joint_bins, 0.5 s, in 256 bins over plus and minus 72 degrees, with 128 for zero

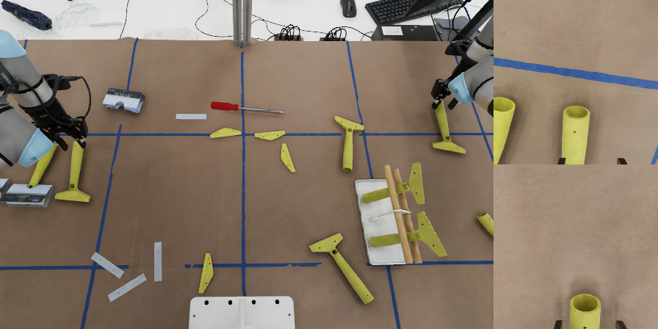R joints 73 -48 31 -78 136 12, 687 -672 28, -28 1 -96, -5 -100 1, 53. L joints -59 -112 -82 -90 -138 -39, 534 488 63, -27 -3 -96, 13 -99 -1, 48. Camera 188 6 779, 36 -2 -93, -2 -100 2

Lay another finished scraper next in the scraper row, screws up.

128 128 127 129 128 127 101 140 124 108 126 131 63 143
